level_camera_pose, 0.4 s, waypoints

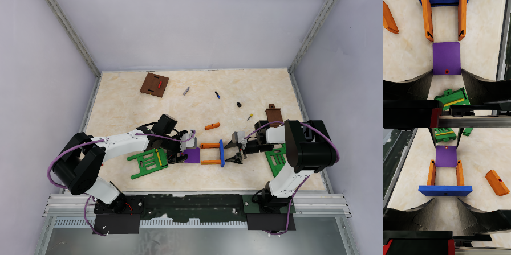R 137 843 325, -94 34 -1, -1 1 100, 60. L -64 825 323, 66 75 0, -1 0 -100, 77. Camera 862, -2 88 48, 100 3 0
R534711331406534499499501600060 L484706331566575500499500400077

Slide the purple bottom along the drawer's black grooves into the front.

L484706331566575500500501400065
